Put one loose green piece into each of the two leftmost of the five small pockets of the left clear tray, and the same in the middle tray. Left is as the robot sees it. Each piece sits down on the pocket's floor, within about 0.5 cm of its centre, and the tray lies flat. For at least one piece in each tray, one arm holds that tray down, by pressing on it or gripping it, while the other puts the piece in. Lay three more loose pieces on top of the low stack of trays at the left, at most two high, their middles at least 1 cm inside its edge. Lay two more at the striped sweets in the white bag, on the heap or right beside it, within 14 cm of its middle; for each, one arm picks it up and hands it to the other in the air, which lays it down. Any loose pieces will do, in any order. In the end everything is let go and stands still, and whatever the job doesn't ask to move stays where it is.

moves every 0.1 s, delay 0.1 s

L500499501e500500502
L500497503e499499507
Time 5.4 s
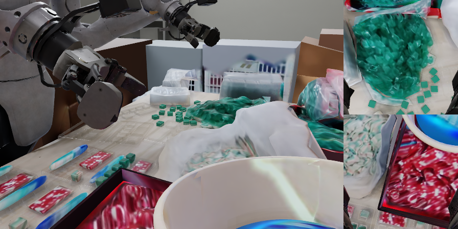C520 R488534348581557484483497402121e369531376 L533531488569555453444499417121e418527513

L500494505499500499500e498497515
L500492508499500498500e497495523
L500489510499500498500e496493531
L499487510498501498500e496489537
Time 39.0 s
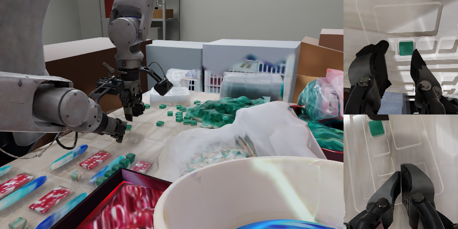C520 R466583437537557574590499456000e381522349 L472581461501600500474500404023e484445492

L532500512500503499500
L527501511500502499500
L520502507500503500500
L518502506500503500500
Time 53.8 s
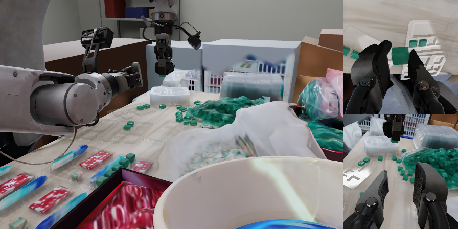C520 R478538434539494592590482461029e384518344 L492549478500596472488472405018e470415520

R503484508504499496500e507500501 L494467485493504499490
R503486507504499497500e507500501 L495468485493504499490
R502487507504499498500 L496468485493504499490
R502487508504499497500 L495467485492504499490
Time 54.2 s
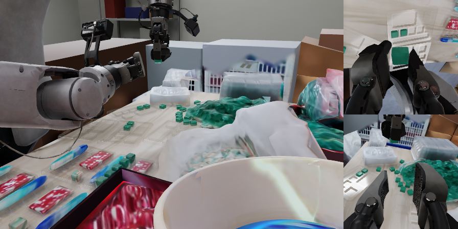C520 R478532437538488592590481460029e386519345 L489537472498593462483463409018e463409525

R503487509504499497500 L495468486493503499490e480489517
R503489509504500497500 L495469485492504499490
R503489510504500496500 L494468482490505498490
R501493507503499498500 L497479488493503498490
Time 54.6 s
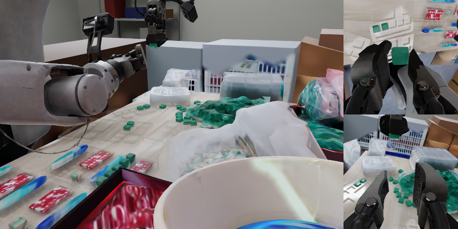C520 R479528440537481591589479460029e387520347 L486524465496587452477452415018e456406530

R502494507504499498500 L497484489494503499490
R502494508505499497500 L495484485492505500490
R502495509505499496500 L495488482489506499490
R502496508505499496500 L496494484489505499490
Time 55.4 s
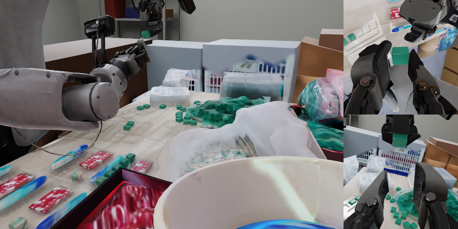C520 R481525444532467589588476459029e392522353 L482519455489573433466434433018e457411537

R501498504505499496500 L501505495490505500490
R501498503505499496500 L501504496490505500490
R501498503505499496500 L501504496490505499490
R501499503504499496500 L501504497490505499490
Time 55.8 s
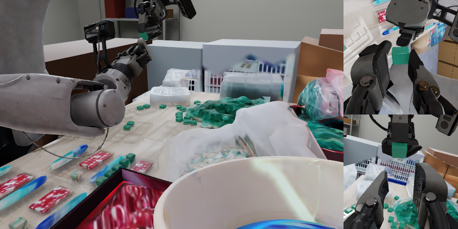C520 R481524445528458586587473459029e395523357 L481520452483561423460424449018e462419540

R501499503502500498500 L500504497490505500490
R501499503 L501504497490504500490
R500499502 L501504498494502500490e504517507
R500498501 L502503500e501509506
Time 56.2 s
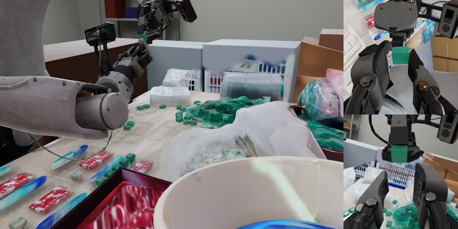C520 R481524446528457586586472458029e397524358 L481520450478551417457419461018e465425541

hold
L502501501
L501501501
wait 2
R501498504
R501495507
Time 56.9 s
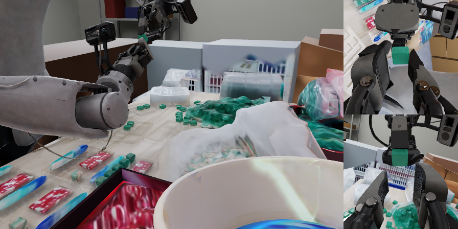C520 R481524447528457586586472458029e397524359 L481521450478550416457418462018e465427542

R501494508
R501495506
R501496505
R501496504
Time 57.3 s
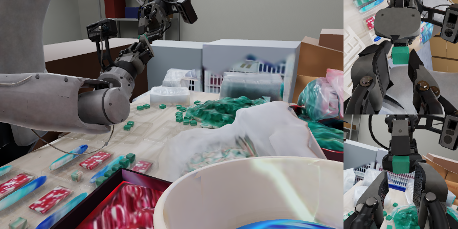C520 R482522449527457586587472458029e397524360 L481521450478550417457418462018e465427542

R501497504
R501497503
R501497503
R502497504
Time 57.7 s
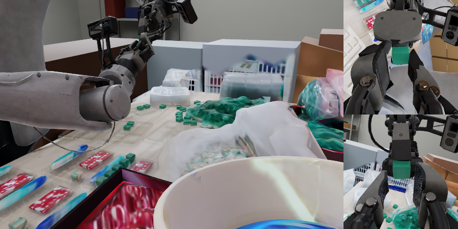C520 R482521451527457586587472458029e398524360 L481521450478550417457418462018e465427542

R502498502
hold
hold
hold
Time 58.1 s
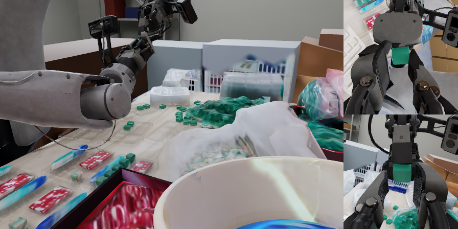C520 R482521452527456586587472458029e398524361 L481521450478550417457418462018e465427542

R501500499501500500470
R500500499501500500470
R500500500500500500482
R500500500500500500482
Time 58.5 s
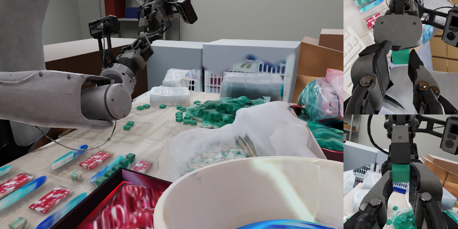C520 R482521451527456585587473458018e398524361 L481521450478551417457418462018e465427542

R500500500500500500482
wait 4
L500500500500500500514
L500500500500500500506
hold
hold
hold
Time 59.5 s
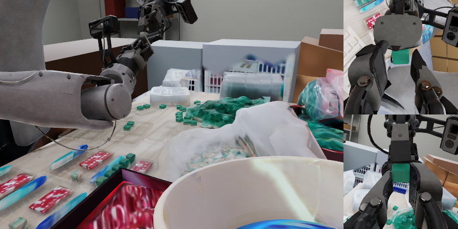C520 R482521451527456585587473458018e398524361 L481521450478551417457418462023e465427543

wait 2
R498504493 L502496507
R497508486 L504492513
R504513475497503504490 L509496519503494502500
R512516469495506509490 L512502522506489504500
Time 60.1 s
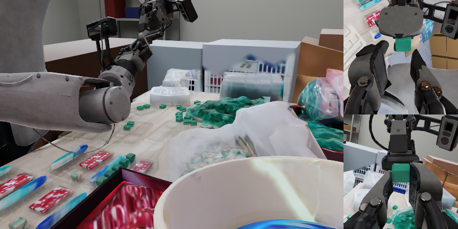C520 R482523447529457586587474457018e396524359 L483520455480552417459418459023e462426545

R510511475496506507490 L507502517505492503500e487498512
R510509476496505506490 L507508513505493503500e493502509
R514510472496505507490 L509515513505492503500
R518511466496506507490 L509521516505491504500
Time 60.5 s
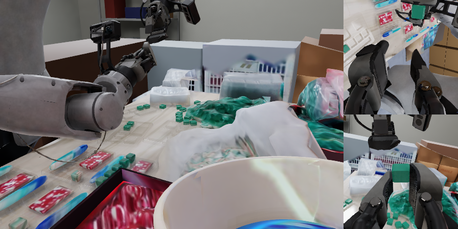C520 R487526438539465585586480453018e393523354 L486522460486557419467420449023e459425548

R512508478497504504490 L506515511504494503500
R513508478497504505490 L506516510504494503500
R517510473496505507490 L508520510505492503500
R520511466495506507490 L509525513506491504500
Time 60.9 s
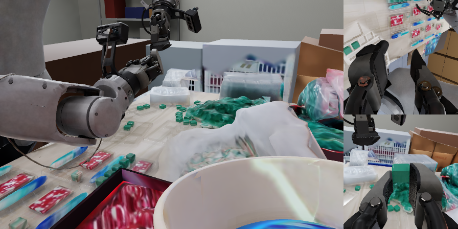C520 R493530426548473584584485447018e392521350 L490530466493562422478423440023e460427548

R513507477497504504490 L505517508504494503500
R513508477497504505490 L506517508504494503500
R516510473496505507490 L508520510505492503500
R520511466495506507490 L509525513506491504500
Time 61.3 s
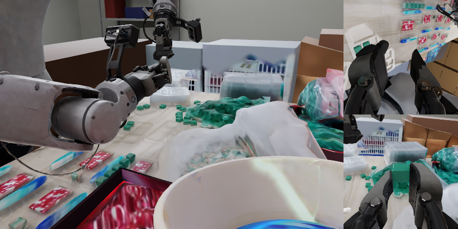C520 R499534416555481581581490443018e391519347 L493538470498567426488426434023e462429547

R513507477497504504490 L505516508503494503500
R513507477497504505490 L506517507504494503500
R516510473496505507490 L508521509505492503500
R520511466495506507490 L509524512506492504500
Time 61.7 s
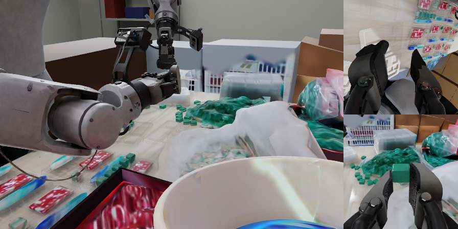C520 R505537407561490579578494438018e392517345 L496546474503572430498430428023e465432546

R514507477497504504490 L505516508504495503500
R514509478497504504490 L506516508504494502500
R516514475496505507490 L507521510505492503500
R519516469496506508490 L508525512506491504500
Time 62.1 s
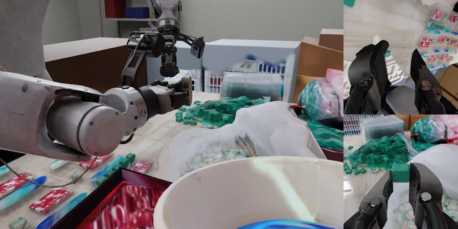C520 R511542397566499575575497434018e394516344 L499554478506576436508435424023e467435544

R513510479498504504490 L505517507503494503500
R513514481497504504490 L505517507503494503500
R515521482496505506490e512495499 L507521510505492504500
R517526478496506508490e514494500 L508525512506491504500
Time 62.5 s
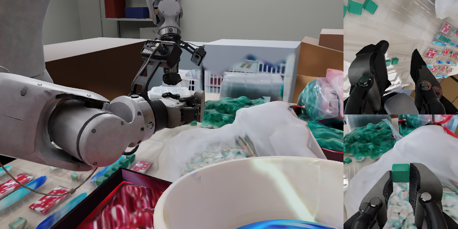C520 R515546389570506571571499430018e397514343 L501560481509580440518440422023e470438543

R510518486497503505490 L505516507504495502500
R509520490497504506490 L504517506505494503500
R511528491495506509490 L507522508506490504500e506513496
R509525492496505507490 L505519507505492504500e505512497
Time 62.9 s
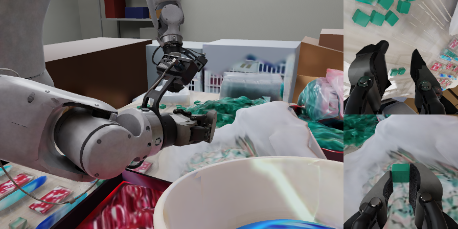C520 R520555383574516565566502425018e400513344 L504568485511585448529447420023e472441540

R507522495496506507490 L503518505506490504500
R507526495495508510490 L504519504508487505500
R506524497494508512490 L501519502508487506500
R506519498494508511490 L500516501508487506500
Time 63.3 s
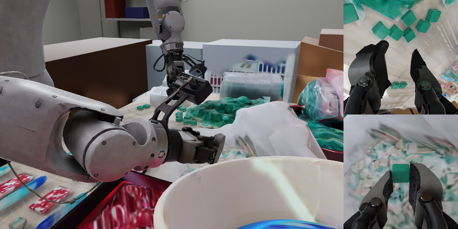C520 R523567379577534554556504417018e402514346 L506577488513591460548459422023e475446537

R505514499495508511490 L499513499509487506500
R503513500495508511490 L499511498509487506500
R503509501494508511490 L499509497508487506500
R502507502494508511490 L500508499508486506500
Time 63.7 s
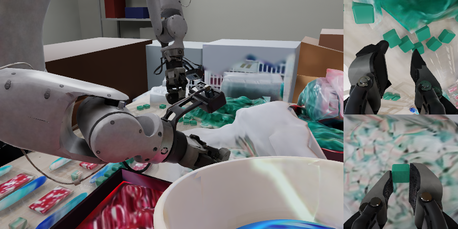C520 R525573377576551540544505410018e403515347 L506581489512596475566474430023e478448532

R502505502495508510490 L500506499509486506500
R502504502495508510490 L500505498509487506500e508501480
R503503502494508510490 L500504497508487506500e509501478
R503502503494508510490 L500505499509487505500
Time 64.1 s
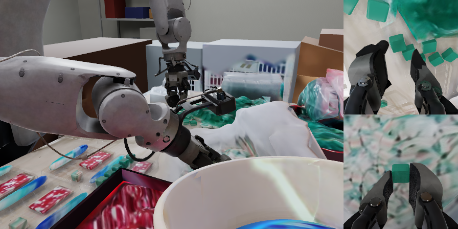C520 R525576376572564527533503406018e404515349 L506583489507599488580487441023e480449527

R503503503494507511490 L500505500509487505500
R503504503494507511490 L499505498508487506500
R503501503497504506490 L500503498505492503500
R502500504 L500501498e502499491
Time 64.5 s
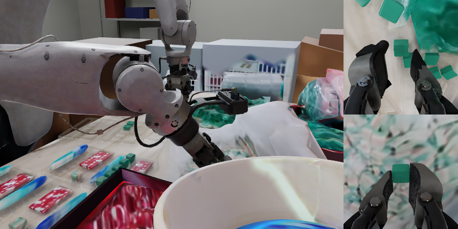C520 R525577376564576514522500403018e410515352 L506585489501600501590500456023e483450520

Le501498494
hold
hold
hold
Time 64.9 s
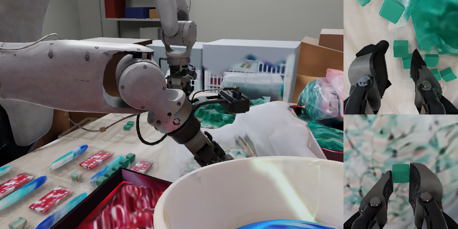C520 R526577376563576514522500402018e410514353 L505585489501600502590500457023e483450518

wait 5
R499502500 L500503500500501500500
R500503500 L501505500500502500500
R500504500 L501507501
R500503500 L500508502
R500503500 L499509501e503503488
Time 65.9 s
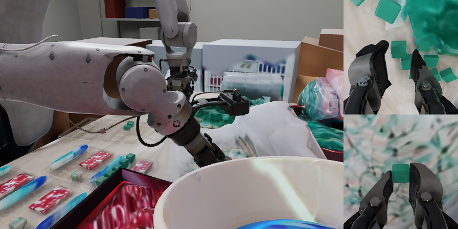C520 R525578376563577514522500403018e411515353 L506587489501600502589500455023e483451516

L499506501e503500487
R500503500 L500503503
R500503500 L502500502
R500503500
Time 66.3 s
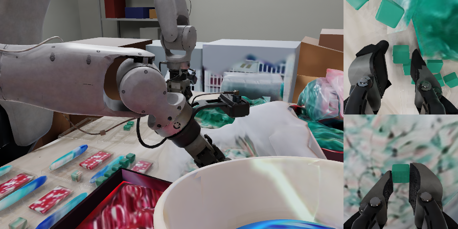C520 R526579376563576514522500403018e411515354 L505589489500600502589500455023e484452514

hold
hold
hold
R500500500500500500514 L501500501500500500477
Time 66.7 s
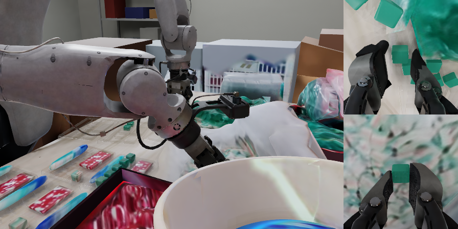C520 R526580376563576514522500403018e411515354 L505589489501600502589500455023e484452514

R500500500500500500513 L500500500500500500477
R500500500500500500511 L500500500500500500484
L500500500500500500484
L500500500500500500484
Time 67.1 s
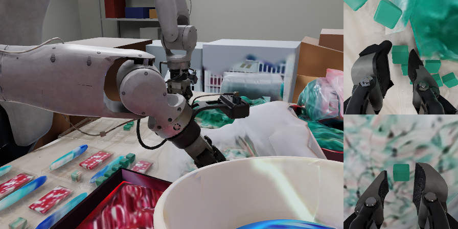C520 R526580376563576514522500403030e411515354 L506589489501600502589500455017e484451514

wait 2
R500493500 L499493500
R500485500 L500485501
R498473502502498496500 L501479509500503500490
R496466503503496493500 L502478517500505500490
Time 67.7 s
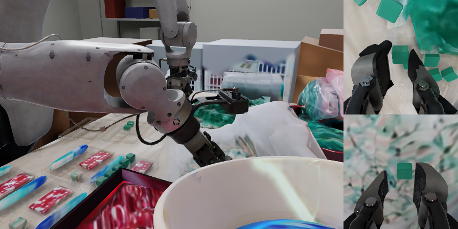C520 R525575378564575516524500403030e409515352 L506584490501600502588500453017e483448516

R490466506503495493500 L501483526500505500490
R486467510503496493500 L501489530500505500490
R487473510503496494500 L500493528500504500490
R484477512503496495500 L501494528500504500490
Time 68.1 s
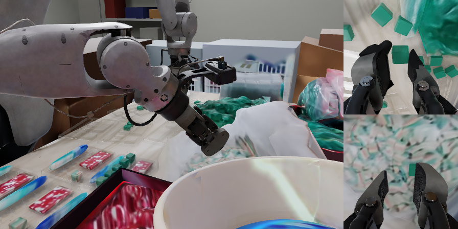C520 R522563381569569523529502404030e403515347 L506579499501600502585500447017e481442521

R481476515503496494500 L501495530500504500490
R483478515503497495500 L501496528500503500490
R482479514503496494500 L501496528500504500490
R481477516504495493500 L502495530500506500490
